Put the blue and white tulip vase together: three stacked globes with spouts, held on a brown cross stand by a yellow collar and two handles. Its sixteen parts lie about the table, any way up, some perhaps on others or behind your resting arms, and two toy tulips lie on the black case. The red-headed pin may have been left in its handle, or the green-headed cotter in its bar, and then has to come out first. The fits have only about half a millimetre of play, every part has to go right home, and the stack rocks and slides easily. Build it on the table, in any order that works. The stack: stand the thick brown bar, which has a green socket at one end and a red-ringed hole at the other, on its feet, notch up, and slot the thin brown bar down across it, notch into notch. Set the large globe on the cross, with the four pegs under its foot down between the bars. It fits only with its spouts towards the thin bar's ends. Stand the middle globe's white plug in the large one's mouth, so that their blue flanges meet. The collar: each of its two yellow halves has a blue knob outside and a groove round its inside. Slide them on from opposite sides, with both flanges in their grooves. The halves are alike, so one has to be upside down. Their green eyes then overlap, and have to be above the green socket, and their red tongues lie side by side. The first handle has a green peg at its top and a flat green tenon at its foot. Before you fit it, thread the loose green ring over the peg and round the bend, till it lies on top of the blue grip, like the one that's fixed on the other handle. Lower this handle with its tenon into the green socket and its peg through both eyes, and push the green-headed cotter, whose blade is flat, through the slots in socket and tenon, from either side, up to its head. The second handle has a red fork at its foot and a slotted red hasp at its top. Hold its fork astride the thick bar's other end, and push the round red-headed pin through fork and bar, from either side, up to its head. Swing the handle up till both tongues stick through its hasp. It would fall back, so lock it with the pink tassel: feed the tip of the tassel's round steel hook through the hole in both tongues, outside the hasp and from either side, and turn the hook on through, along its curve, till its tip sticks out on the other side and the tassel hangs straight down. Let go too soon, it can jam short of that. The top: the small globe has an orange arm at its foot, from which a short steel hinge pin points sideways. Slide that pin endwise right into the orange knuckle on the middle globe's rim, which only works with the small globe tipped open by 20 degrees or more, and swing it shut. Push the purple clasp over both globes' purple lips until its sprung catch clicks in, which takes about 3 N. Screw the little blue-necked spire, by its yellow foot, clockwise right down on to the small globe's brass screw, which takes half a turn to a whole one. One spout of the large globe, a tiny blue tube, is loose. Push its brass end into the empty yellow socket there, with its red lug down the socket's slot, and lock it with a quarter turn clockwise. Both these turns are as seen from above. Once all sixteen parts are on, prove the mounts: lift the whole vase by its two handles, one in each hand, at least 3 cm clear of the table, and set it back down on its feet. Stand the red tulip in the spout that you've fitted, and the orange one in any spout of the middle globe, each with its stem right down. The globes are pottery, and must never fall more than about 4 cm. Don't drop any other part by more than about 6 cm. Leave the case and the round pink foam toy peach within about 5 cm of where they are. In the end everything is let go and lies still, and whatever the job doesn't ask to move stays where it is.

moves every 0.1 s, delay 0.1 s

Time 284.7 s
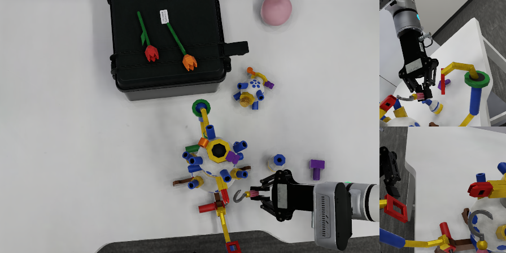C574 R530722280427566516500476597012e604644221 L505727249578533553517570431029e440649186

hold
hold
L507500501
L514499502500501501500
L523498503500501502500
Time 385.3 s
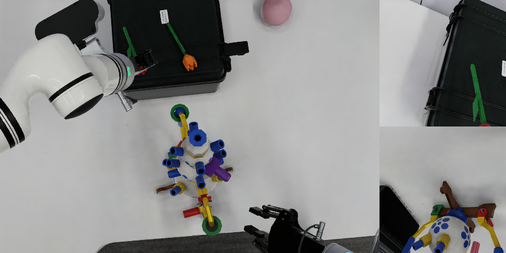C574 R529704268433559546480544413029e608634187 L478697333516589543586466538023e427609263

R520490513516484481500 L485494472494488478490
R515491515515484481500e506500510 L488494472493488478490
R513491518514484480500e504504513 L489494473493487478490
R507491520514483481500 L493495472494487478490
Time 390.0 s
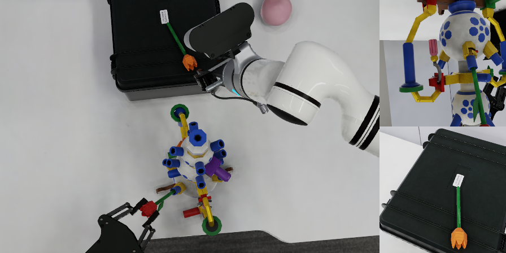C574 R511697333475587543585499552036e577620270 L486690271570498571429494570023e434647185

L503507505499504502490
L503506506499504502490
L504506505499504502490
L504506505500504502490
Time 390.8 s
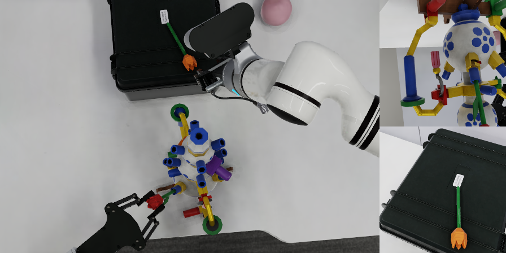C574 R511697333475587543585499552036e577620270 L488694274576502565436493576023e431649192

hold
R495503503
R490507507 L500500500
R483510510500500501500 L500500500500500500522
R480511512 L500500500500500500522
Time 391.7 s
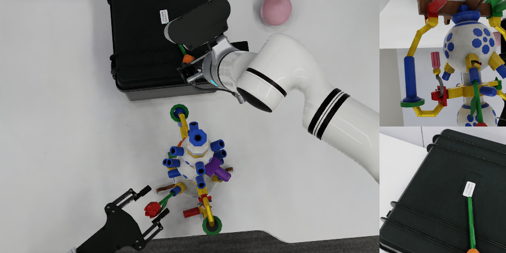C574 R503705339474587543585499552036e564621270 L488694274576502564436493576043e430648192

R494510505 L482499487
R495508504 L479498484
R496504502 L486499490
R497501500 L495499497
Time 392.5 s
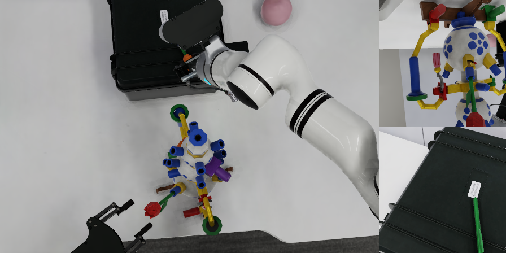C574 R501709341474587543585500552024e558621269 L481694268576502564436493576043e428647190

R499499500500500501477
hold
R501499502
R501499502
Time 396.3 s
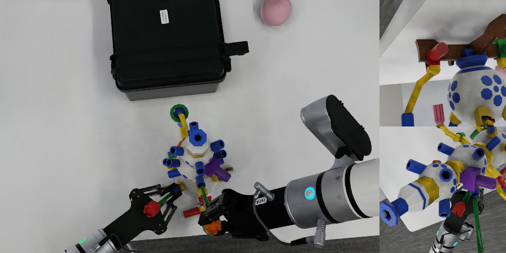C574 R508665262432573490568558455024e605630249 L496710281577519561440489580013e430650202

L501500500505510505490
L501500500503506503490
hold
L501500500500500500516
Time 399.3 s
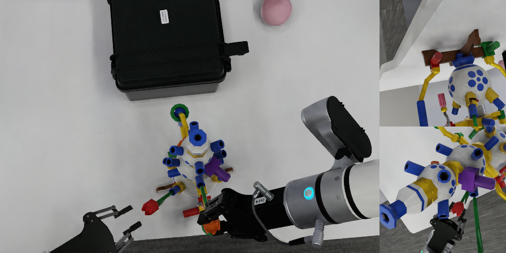C574 R507665262432573491567557452024e605630248 L477706269582521554449482584027e418644198

R499504503
R499506505
R499506505
R500503502
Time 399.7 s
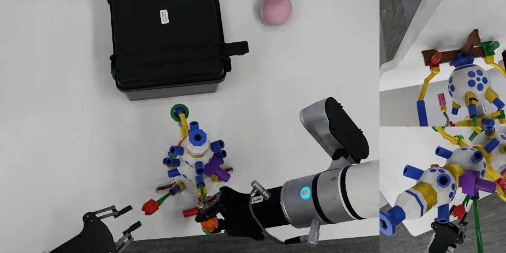C574 R507667263432572492566557452024e605631248 L477706269582521554449482584027e418644198

hold
hold
hold
R499503503
R499506505
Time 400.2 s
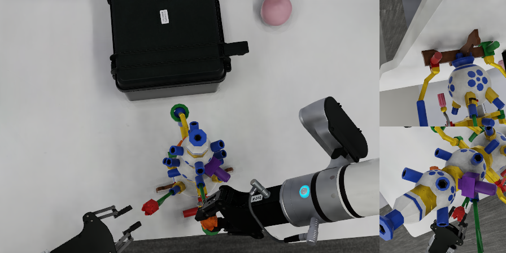C574 R507668264432572492566557452024e604631248 L477706269582521554449482584027e418644198

R499507506
R499507506
R499504504
R500501501
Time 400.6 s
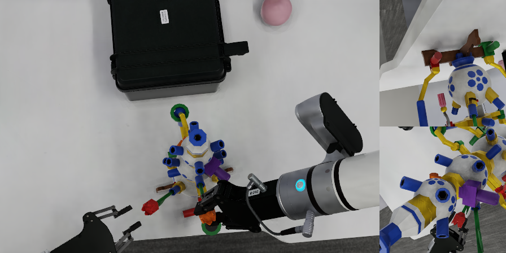C574 R506670266432572492566557452024e604632247 L477706269582521554449482584027e418644198

R500500500
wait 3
R499500500500500500530
R499500500500500500529
R500500500500500500524
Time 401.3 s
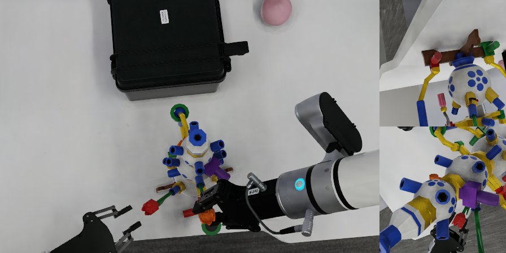C574 R506670266431572492566557451036e604632247 L477706269582521554449482584027e418644198

R500500500500500500507
hold
hold
hold
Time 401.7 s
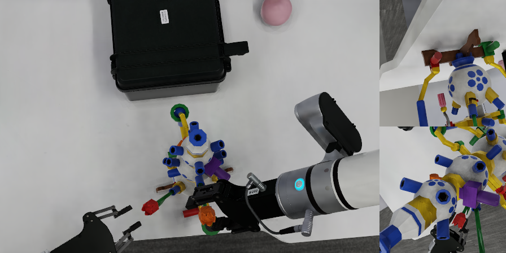C574 R506670266431572492566557451052e604632247 L477706269582521554449482584027e418644198

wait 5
R505495500
R510489501
R517484502
R520483501
R525488501
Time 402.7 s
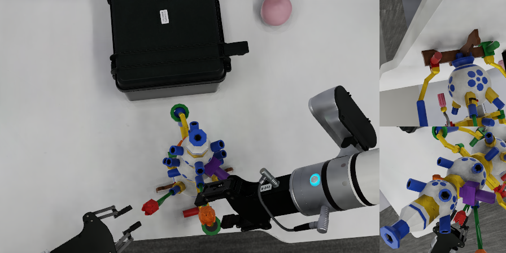C574 R510665267431572492565558451052e607630247 L477706269582521554449482584027e418644198

R530494500
R532499500
R532500501
R520501501
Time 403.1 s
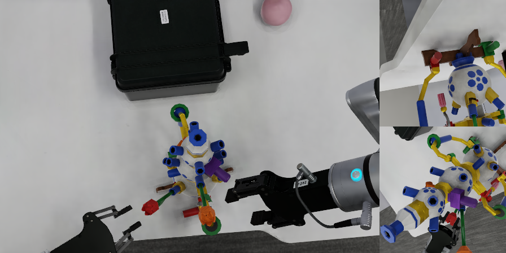C574 R521662267431572492566558452052e613626244 L477706269582521554449482584027e418644198

R508501500
hold
hold
hold
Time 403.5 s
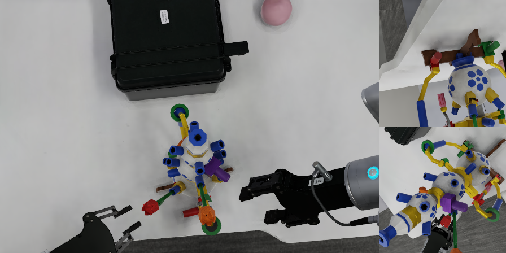C574 R524662268431572492566557451052e615625242 L477706269582521554449482584027e418644198

hold
hold
hold
hold
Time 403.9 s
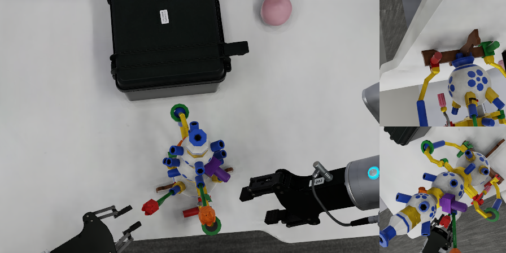C574 R524662268431572492566557451052e615625241 L477706269582521554449482584027e418644198

hold
hold
hold
hold
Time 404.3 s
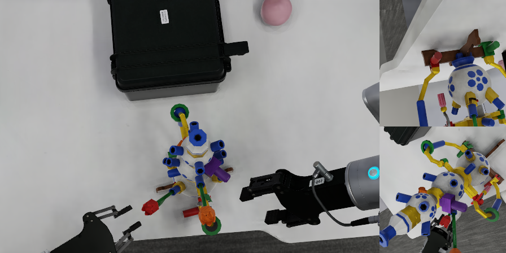C574 R524662268431572492566557451052e615625241 L477706269582521554449482584027e418644198

hold
hold
hold
hold
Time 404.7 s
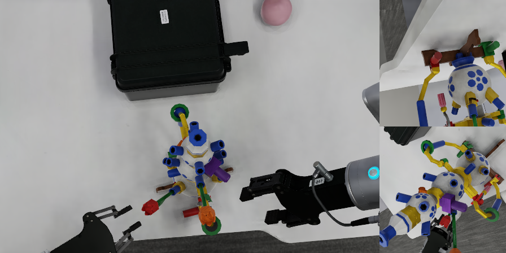C574 R524662268431572492566557451052e615625241 L477706269582521554449482584027e418644198

done
